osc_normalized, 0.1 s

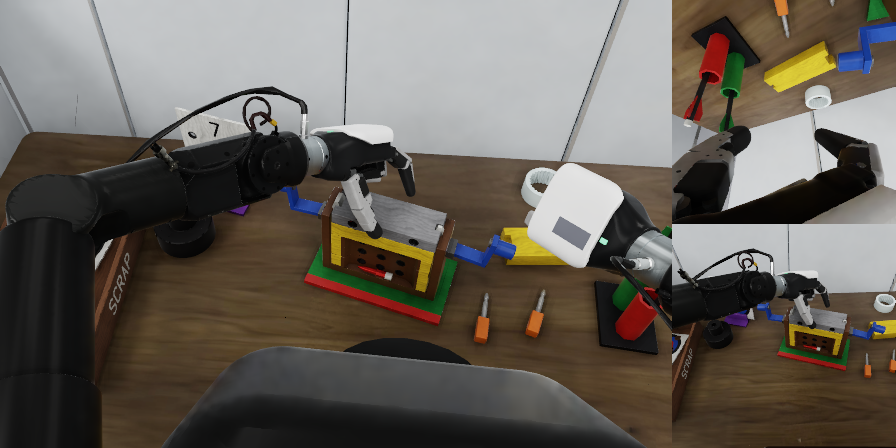R 437 -247 235, 52 -34 -78, 55 84 1, 55, tips -5 103 186, -5 176 181, -14 122 115, -33 124 111, -52 128 109. L 532 -37 164, -35 -52 -78, 83 -55 0, 74, tips 9 93 185, 8 186 179, 17 123 114, 36 124 110, 55 128 108. Camera -3 21 815, 61 2 -79, 4 -100 0

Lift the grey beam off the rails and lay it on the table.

[0.000, 0.000, 0.000, 0.000, 0.000, 0.000, -0.17, 0.000, 0.000, 0.000, 0.000, 0.000, 0.000, 0.000, 0.000, 0.000, 0.000, 0.000, 0.000, 0.000, 0.000, 0.000, 0.002, 0.000, -0.020, 0.000, 0.000, 0.000, -0.55, 0.000, 0.000, 0.000, 0.000, 0.000, 0.000, 0.000, 0.000, 0.000, 0.000, 0.000, 0.000, 0.000, 0.000, 0.000]
